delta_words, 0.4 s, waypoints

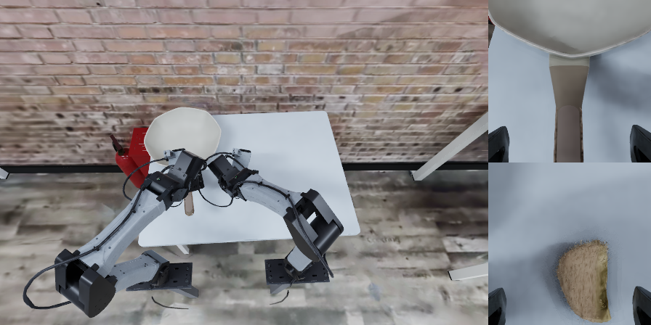R -9 848 453, 8 76 64, 99 3 -16, 87. L -194 769 392, -15 80 58, 97 1 24, 81. Camera 950, 1 86 51, 100 -1 0

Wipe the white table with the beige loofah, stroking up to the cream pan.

R right 17 down 76 away 27 tipnear 2 cw 2 tipright 2 open 1 L right 0 open 1
